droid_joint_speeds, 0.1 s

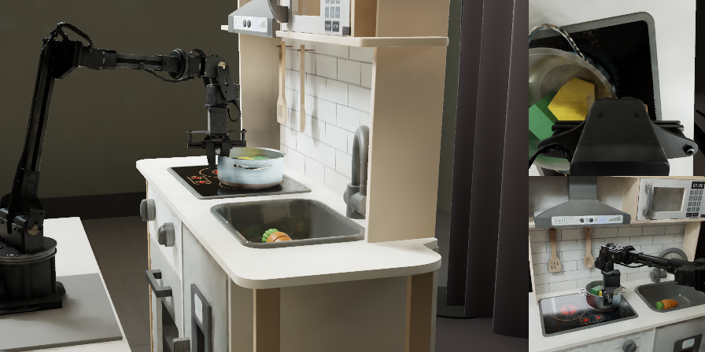R joints 19 14 -8 -1 84 122, 336 114 45, 0 0 -100, -98 22 0, 8. Camera -89 -1240 305, 35 92 -20, 94 -35 0

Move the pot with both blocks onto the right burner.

[0.00, -0.01, -0.01, -0.01, 0.01, -0.01, 1.00]
